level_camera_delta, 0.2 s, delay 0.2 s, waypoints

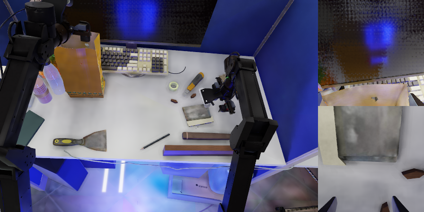R 337 771 484, 0 100 0, -18 0 98, 56. L -233 505 591, 11 41 90, 99 0 -11, 87. Camera 846, 9 86 51, 99 -10 0

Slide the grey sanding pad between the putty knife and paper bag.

R500500500500500500499 L500498500501501500501
